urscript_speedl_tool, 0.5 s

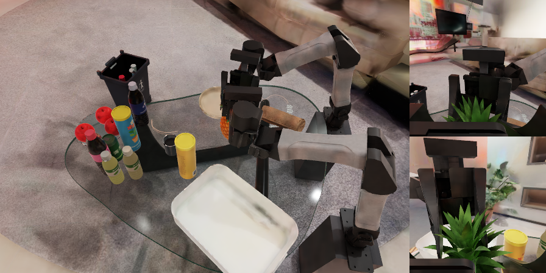R 92 612 597, -35 0 -94, -94 2 35, 72. L 109 571 595, 10 0 100, 100 -1 -10, 50. Camera 869, 0 78 62, 100 0 0

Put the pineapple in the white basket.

speedl(in_tool([-0.015, -0.009, -0.073, -0.19, -0.08, 0.04]), a=5) # right
rq_move(1) # right
speedl(in_tool([-0.001, 0.012, -0.061, 0.18, 0.01, -0.01]), a=5) # left
rq_move(218) # left
